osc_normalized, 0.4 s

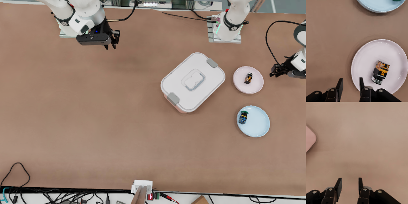R 362 -165 337, 0 13 -99, -2 -99 -13, 34. L 366 727 115, 2 -14 -99, -3 -99 14, 34. Camera 860 33 1052, -31 0 -95, -3 100 1

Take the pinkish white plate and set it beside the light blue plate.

[0.000, 0.000, 0.000, 0.000, 0.000, 0.000, 0.24, 0.001, -0.002, 0.001, 0.002, 0.003, 0.000, 0.23]
